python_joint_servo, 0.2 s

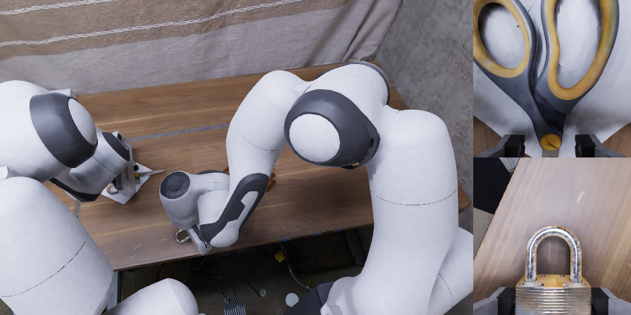R joints 18 37 29 -131 -49 157 20, 293 149 18, 0 0 -100, 92 40 0, 53. L joints 23 35 -13 -127 -26 156 -14, 519 311 22, 2 -30 -95, 100 8 0, 39. Camera -42 76 889, 54 -11 -84, -19 -98 0
right.servo_j([0.314, 0.651, 0.506, -2.288, -0.861, 2.743, 0.353])
right.gripper.move(0.053)
left.servo_j([0.396, 0.607, -0.227, -2.214, -0.453, 2.726, -0.240])
left.gripper.move(0.039)

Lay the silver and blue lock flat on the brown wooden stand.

right.servo_j([0.306, 0.641, 0.513, -2.298, -0.856, 2.742, 0.349])
right.gripper.move(0.048)
left.servo_j([0.405, 0.609, -0.234, -2.211, -0.458, 2.721, -0.232])
left.gripper.move(0.037)
